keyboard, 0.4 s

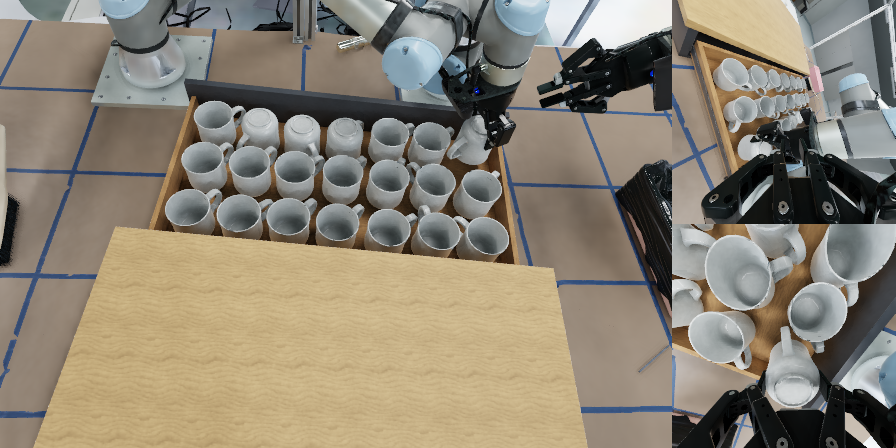R 346 675 613, 15 99 7, -37 -1 93, 75. L 402 521 568, -86 52 -4, -51 -82 27, 26. Camera 795, 6 87 49, 100 -7 0

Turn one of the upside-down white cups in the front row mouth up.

R> a1 r23 s1 x40 L> a1 w3 j8 x1
